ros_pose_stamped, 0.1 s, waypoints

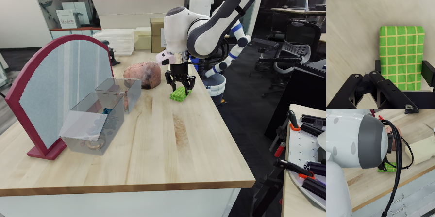R 596 23 25, 0 -21 -98, -100 -3 1, 63. Camera 271 629 393, 48 -67 -56, -82 -57 -1
pose: {position: {x: 0.5960, y: 0.0229, z: 0.0245}, orientation: {x: 0.715, y: -0.691, z: 0.073, w: 0.076}}
gripper: {position: 0.0635}

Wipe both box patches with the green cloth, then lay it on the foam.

pose: {position: {x: 0.5971, y: 0.0457, z: 0.0210}, orientation: {x: 0.717, y: -0.689, z: 0.075, w: 0.073}}
gripper: {position: 0.0238}
